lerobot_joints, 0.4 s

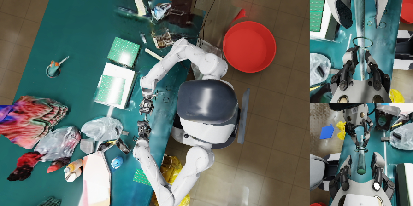R joints -42 -55 23 -97 -33 -33 33, 333 73 198, -6 86 -50, 99 -2 -15, 60. L joints 25 -26 4 -104 47 -33 -4, 327 135 162, 6 -74 -67, -100 -8 0, 17. Camera 263 71 1505, 2 -7 -100, -99 -17 0
{"right_j1.pos": -41.5, "right_j2.pos": -55.1, "right_j3.pos": 22.8, "right_j4.pos": -96.9, "right_j5.pos": -32.9, "right_j6.pos": -33.2, "right_j7.pos": 33.1, "right_grip.pos": 50, "left_j1.pos": 24.7, "left_j2.pos": -25.7, "left_j3.pos": 3.9, "left_j4.pos": -103.8, "left_j5.pos": 47.4, "left_j6.pos": -33.4, "left_j7.pos": -3.7, "left_grip.pos": 14}

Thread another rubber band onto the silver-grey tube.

{"right_j1.pos": -41.5, "right_j2.pos": -55.1, "right_j3.pos": 22.8, "right_j4.pos": -96.8, "right_j5.pos": -32.7, "right_j6.pos": -33.2, "right_j7.pos": 33.0, "right_grip.pos": 49, "left_j1.pos": 24.7, "left_j2.pos": -25.7, "left_j3.pos": 3.9, "left_j4.pos": -103.8, "left_j5.pos": 47.4, "left_j6.pos": -33.4, "left_j7.pos": -3.7, "left_grip.pos": 0}
